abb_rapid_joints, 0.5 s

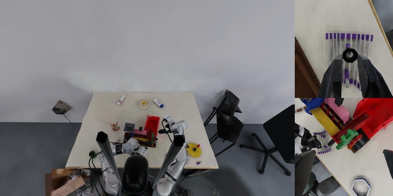R joints -123 -56 87 52 49 63 91, 348 -142 263, 17 60 -78, 68 -64 -35, 82. L joints -84 45 -69 -18 -13 51 -71, 227 15 70, -14 -26 -96, -90 44 1, 19. Camera -49 -47 1061, 65 3 -76, 6 -100 1
T_ROB_R: MoveAbsJ [-122.7,-56.4,87.2,52.0,49.3,63.1,91.2], vmax, fine, tool0;
T_ROB_R: g_MoveTo 82.3;
T_ROB_L: MoveAbsJ [-83.7,44.7,-68.5,-17.5,-13.4,50.5,-70.8], vmax, fine, tool0;
T_ROB_L: g_MoveTo 18.6;

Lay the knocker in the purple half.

T_ROB_L: MoveAbsJ [-81.2,43.8,-70.0,-15.5,-12.0,48.5,-68.9], vmax, fine, tool0;
T_ROB_L: g_MoveTo 0.0;
